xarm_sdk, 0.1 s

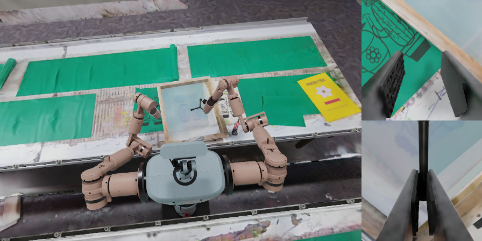R 521 -202 116, 6 18 -98, 73 -67 -9, 6. L 508 154 166, 23 -16 -96, -71 -71 -5, 36. Camera -179 14 1342, 47 -2 -88, -9 -100 -2
right.set_servo_cartesian([521.1, -202.3, 115.6, -175.0, -10.0, 46.6])
right.set_gripper_position(59)
left.set_servo_cartesian([507.6, 154.2, 166.5, -177.0, -16.2, -45.9])
left.set_gripper_position(376)

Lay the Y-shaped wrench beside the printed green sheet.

right.set_servo_cartesian([525.2, -135.8, 118.5, -174.3, -11.9, 52.0])
right.set_gripper_position(0)
left.set_servo_cartesian([508.9, 110.7, 176.2, -175.8, -18.1, -53.4])
left.set_gripper_position(371)
